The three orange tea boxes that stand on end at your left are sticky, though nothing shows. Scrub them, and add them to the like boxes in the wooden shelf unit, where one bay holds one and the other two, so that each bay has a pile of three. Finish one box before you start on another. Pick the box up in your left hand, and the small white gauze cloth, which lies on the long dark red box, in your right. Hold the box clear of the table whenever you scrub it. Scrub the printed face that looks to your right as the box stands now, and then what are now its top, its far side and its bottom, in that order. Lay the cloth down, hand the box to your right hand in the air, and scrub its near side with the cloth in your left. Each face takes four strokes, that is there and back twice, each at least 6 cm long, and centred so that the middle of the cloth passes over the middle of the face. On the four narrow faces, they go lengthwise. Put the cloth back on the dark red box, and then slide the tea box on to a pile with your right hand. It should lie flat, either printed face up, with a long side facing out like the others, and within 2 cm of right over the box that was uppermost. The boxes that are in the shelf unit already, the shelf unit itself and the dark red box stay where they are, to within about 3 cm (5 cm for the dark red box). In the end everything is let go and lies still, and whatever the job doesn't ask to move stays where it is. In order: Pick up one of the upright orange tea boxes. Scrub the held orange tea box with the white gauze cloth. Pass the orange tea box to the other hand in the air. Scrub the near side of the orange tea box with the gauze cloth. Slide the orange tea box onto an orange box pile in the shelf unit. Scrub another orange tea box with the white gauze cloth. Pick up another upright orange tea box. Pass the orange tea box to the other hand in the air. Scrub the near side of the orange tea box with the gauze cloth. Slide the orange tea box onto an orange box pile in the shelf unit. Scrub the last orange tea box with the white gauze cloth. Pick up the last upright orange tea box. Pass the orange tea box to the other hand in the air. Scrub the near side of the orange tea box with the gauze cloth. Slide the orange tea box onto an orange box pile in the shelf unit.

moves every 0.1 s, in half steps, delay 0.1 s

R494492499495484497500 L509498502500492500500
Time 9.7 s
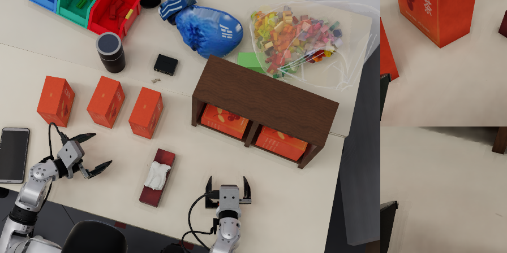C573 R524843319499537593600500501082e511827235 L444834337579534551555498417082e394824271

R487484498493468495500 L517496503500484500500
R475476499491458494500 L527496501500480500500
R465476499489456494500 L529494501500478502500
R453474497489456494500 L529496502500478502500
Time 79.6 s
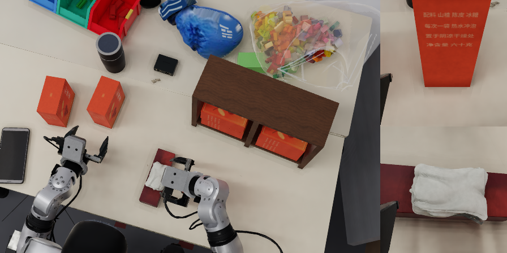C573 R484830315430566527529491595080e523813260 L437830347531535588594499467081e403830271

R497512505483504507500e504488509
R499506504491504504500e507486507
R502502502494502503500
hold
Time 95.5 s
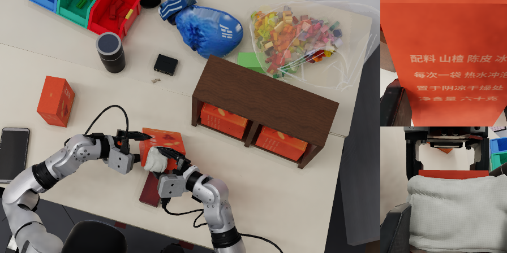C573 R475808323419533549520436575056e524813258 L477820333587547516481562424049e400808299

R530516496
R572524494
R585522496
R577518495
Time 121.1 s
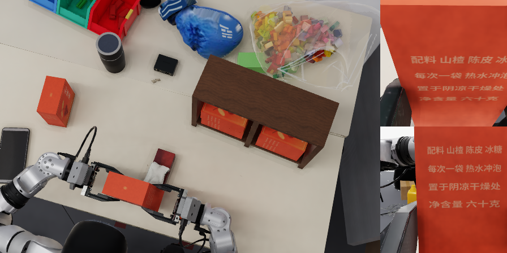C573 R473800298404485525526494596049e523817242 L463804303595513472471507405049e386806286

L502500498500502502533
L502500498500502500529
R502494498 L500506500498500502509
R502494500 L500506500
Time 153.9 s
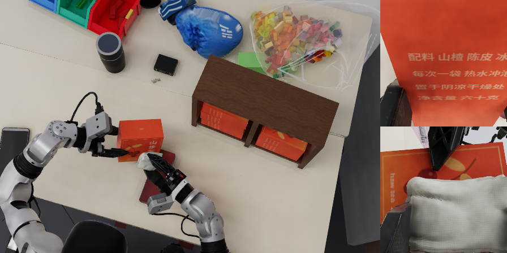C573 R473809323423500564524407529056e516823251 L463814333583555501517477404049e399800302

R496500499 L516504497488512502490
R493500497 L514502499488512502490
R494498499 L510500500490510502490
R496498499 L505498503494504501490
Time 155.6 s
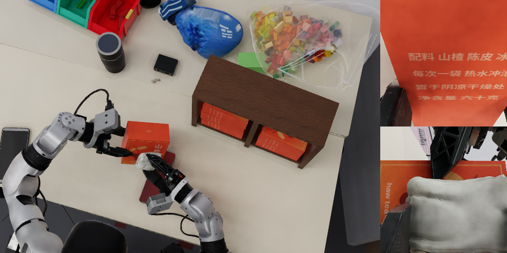C573 R472808323422499563524407529056e516822253 L466814333582557490510470405049e403797305

R515450546498500498490
R514472542
R512490538
R501528516
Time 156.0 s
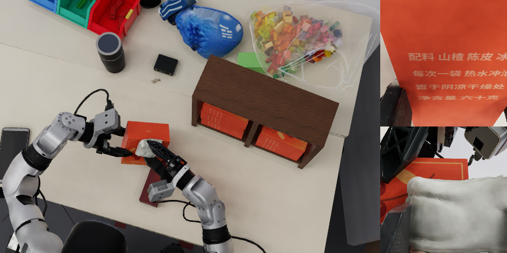C573 R474801330422500563523407529056e517820259 L466814333582557491510470405049e403797305

R489560494
R489556488
R487560486
R487568484
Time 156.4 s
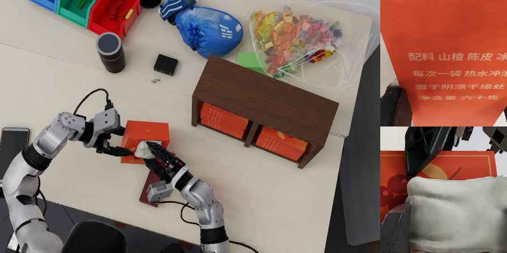C573 R472808329422499562525408529056e515822257 L466815333581557491511471405049e403797305

R482578481
R482582479
R479586478
R487566484
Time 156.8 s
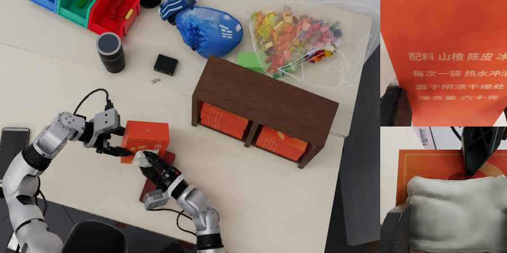C573 R469820325422497563526408528056e513825254 L466815333581557491511471405049e403797305

R500512502497500494490
R513462516
R513456514
R516440519
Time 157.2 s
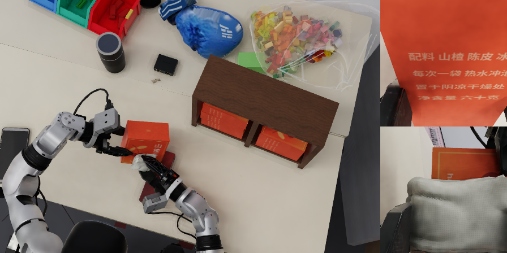C573 R468820325421501561522407530056e513825254 L466814333582557491510471405049e403797305

R519434523
R521426526
R526424528
R528424527
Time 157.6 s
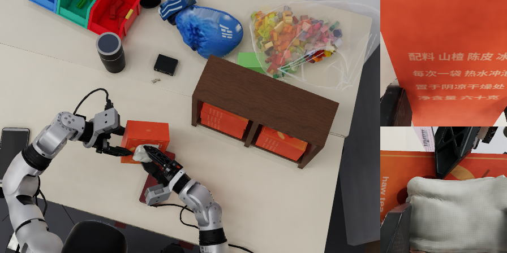C573 R471808329421501561522407530056e515822258 L466814333582557491510471405049e403797305

R522446520
R507500503
R494548489
R492550489
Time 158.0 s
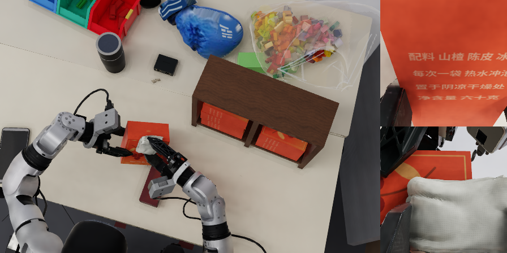C573 R473804330422499562526408530056e516820260 L466815333581557491510470405049e403797305

R485560487
R485570485
R484580481
R482584479
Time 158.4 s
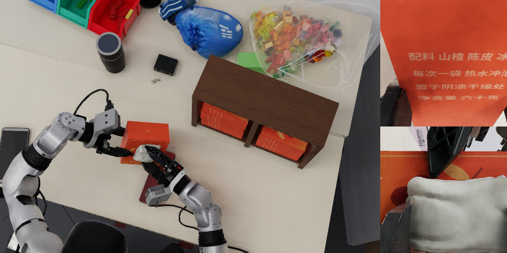C573 R470814327422498562526408529056e514824255 L466815333581558491510471405049e403797305

R481586477
R485566485
R500512502497500494490
R513462516
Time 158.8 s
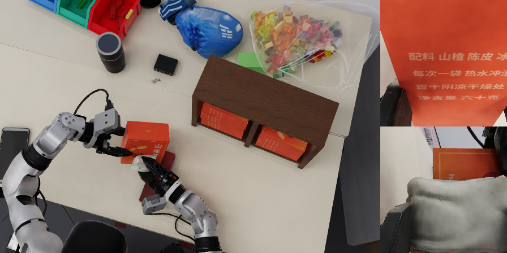C573 R468823324422500562524407529056e512826253 L466815333581557491510471405049e403797305

R513456516
R518440519 L500504500
R521434524 L500506500
R523426526 L500506500
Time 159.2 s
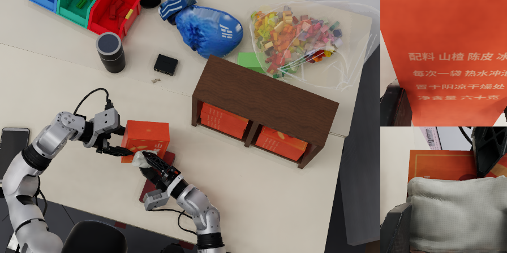C573 R470814327421501561522407530056e514823256 L466814333582557491510471405049e403797305

R524424528 L500504498
R526424528
R520446520
R516468497
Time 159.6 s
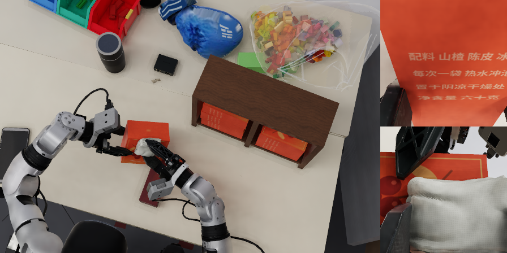C573 R473802331421501561522407530056e517819260 L466814333582557491510471405049e403797305

R511482473
R517482460492502500490 L504506501516504499490
R520484457484500499490 L511510504532508498490
R527490462478498500490 L516508507548512495490
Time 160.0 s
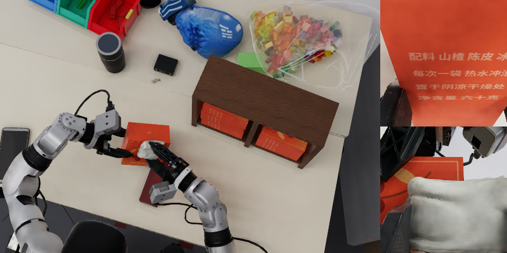C573 R475800325422504562522409534056e520818257 L467816331582557490506474404049e402798305

R528496466476498501490 L518504511554514496490
R530500474474498501490 L520504508554514496490
R532504477474500501490 L520504510554514496490
R533508483474500501490 L520506508552514494490
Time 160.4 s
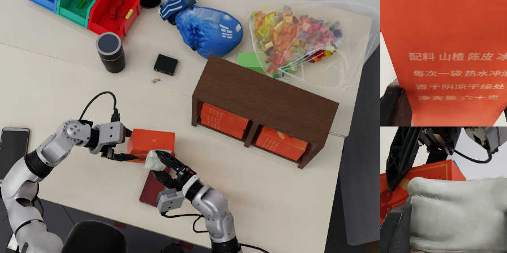C573 R479800320421514559521415548056e524815253 L470817332583556498497502400049e401801303

R534512485474500501490 L520504508554514494490
R533512490473500499490 L520504506554514494490
R536516495473502499490 L518502507552514496490
R526512499482502500490 L514500508538510497490
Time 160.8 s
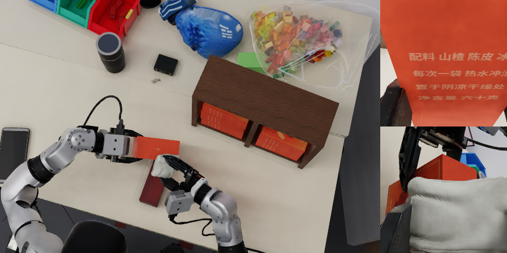C573 R484803317420524555519424562056e526813251 L473819332584553506489529405049e400804301

R523510502486502501490 L512498508534508497490
R521508502486502501490 L511500506532508496490
R523510504484502499490 L511502504536508495490
R521510504484502499490 L511500504536510495490
